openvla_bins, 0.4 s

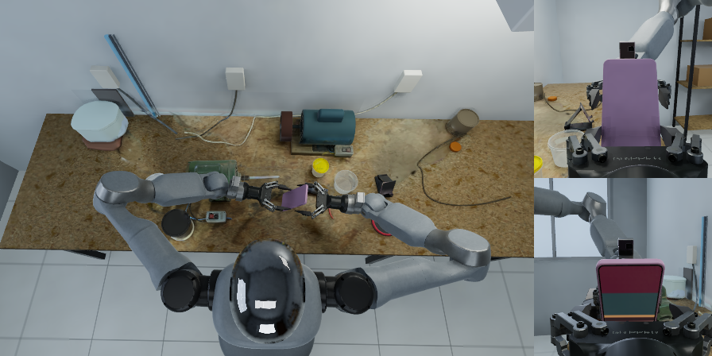R 110 75 1132, -99 -12 4, 13 -91 39, 101. L 91 82 1154, 98 18 12, -12 92 -38, 76. Camera 1336, 0 -38 -92

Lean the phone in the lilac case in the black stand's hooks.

128 128 128 128 128 128 159 128 128 128 128 128 128 160
